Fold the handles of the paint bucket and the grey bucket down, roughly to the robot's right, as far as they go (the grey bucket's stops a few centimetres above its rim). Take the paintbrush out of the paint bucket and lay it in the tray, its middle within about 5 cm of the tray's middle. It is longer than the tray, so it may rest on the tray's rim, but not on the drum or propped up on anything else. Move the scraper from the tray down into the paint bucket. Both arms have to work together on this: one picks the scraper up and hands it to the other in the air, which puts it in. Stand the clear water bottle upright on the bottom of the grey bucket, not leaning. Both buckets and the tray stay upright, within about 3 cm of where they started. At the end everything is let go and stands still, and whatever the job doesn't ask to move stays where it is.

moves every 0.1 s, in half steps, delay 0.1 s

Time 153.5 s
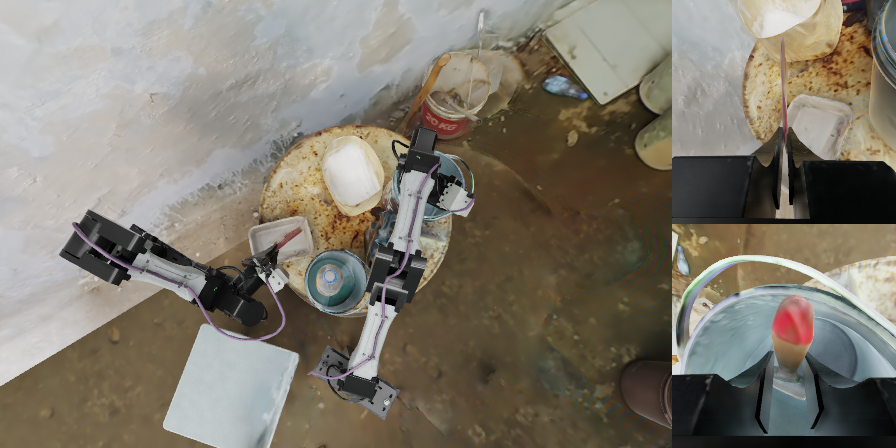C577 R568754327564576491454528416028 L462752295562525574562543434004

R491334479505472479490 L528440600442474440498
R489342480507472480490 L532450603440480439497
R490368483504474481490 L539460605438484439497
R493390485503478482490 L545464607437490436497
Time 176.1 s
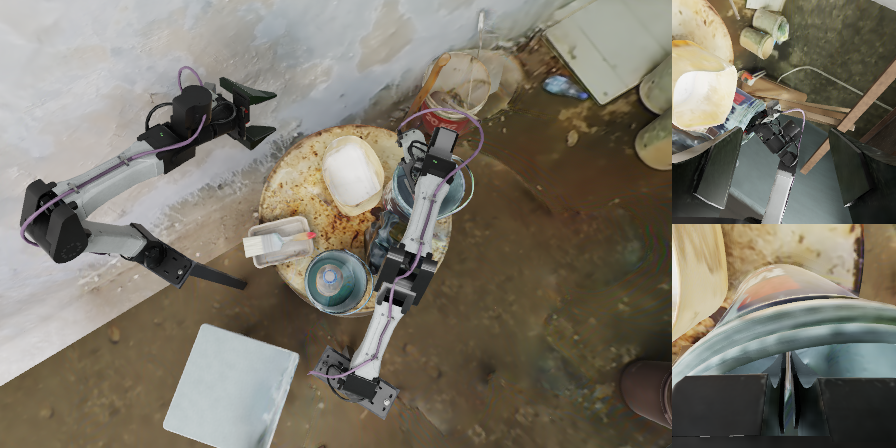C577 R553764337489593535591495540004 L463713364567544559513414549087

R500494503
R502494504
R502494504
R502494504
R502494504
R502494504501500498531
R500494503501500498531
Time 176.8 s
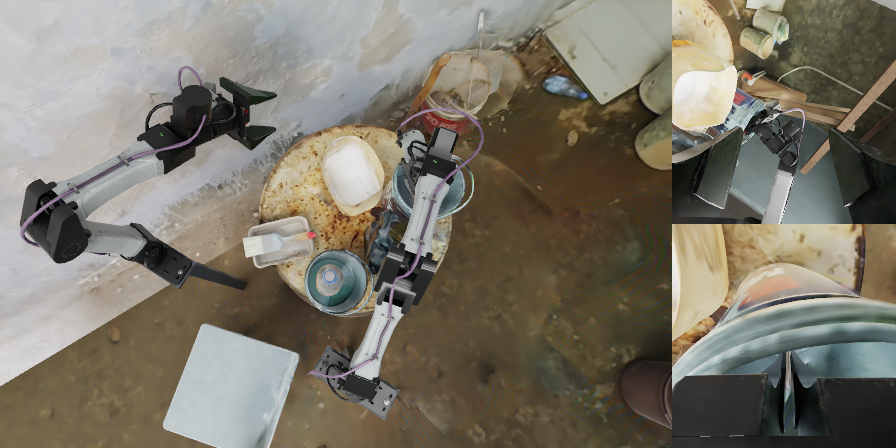C577 R553764336489593535591496540007 L463713364567544559513414549087

R500496503501500498523
hold
hold
hold
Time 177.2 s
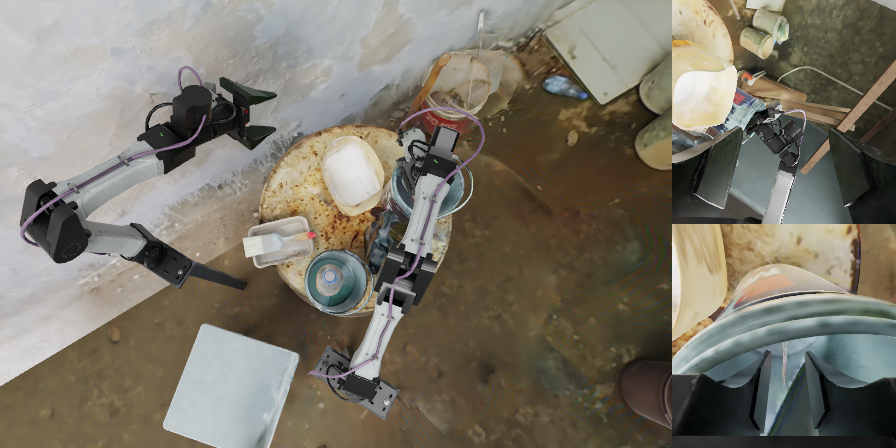C577 R553763337490593535591495540034 L463713364567544559513414549087

hold
R501472496503506500500
R500444493508510499500
R494394484518520498500
R487342476528530495500
R482294477543542494511
R483270486557550491511
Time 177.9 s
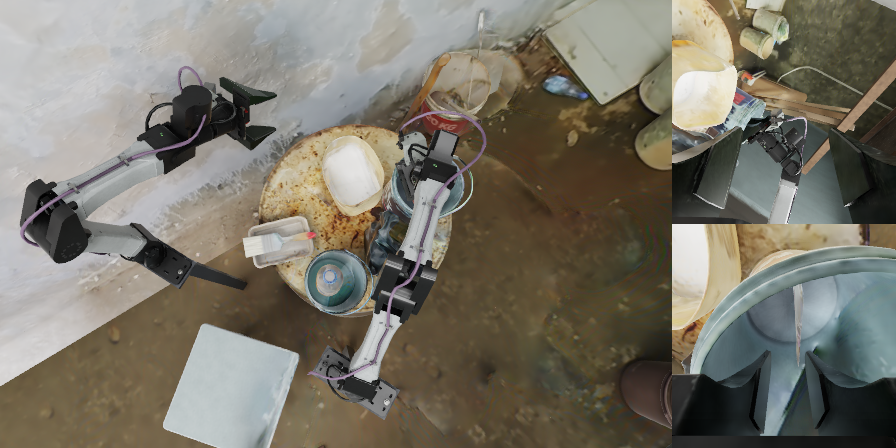C577 R551754331491592537594496533036 L463713364567544559513414549087

R481292482561550494537
R477324484558548497530
R481374492547540499531
R490404500539534500513
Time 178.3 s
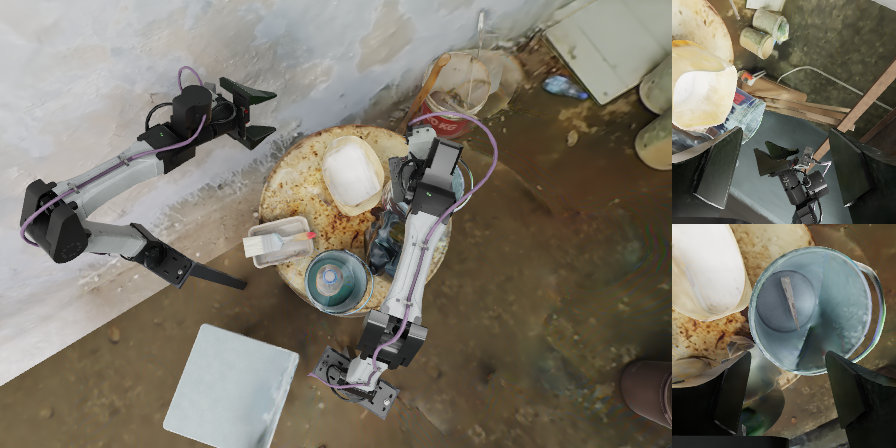C577 R546724325503581559599488511077 L463713364567544559513414549087

R500438510530526499508
R506458512521518498500
R508466513517512497500
R507466515518508495500
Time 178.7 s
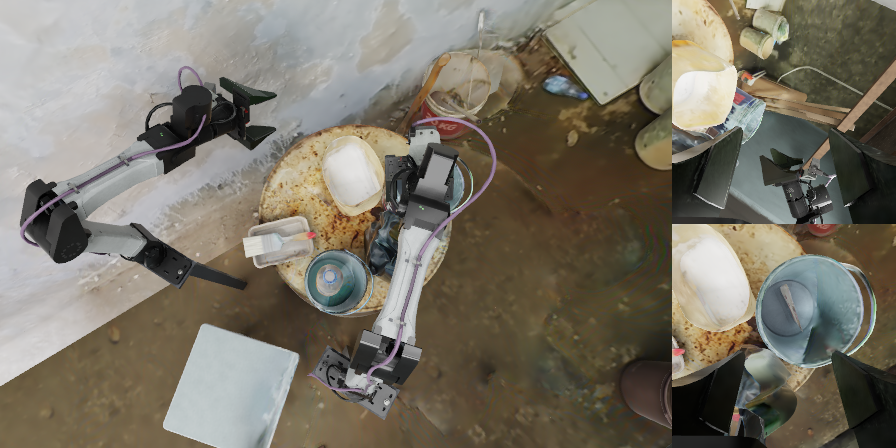C577 R545719324508576564599489501087 L463713364567544559513414549087

R505466513516508494500
R505466513516508494500
R505466511515506496500
R504470508512504496500
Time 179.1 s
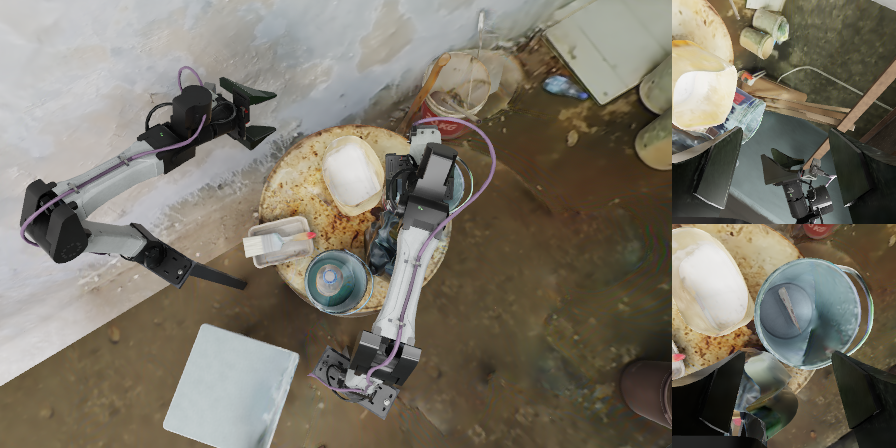C577 R545717325510574566599488498087 L463713364567544559513414549087

R504482505507502497500
R503496502
R502506501
R500506500
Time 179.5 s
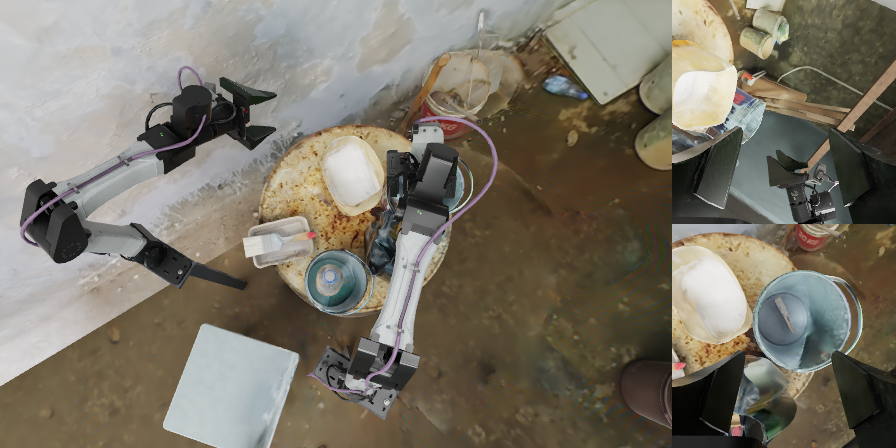C577 R546714326512571570599487496087 L463713364567544559513414549087

R500506500
R500506500
R500506500
R500506500
R500506500
R500506500
R500506500
R500506500
R500506500
R500506500
R500504500
R500504500
R500504500
R500504500
R500504500
R500504500
hold
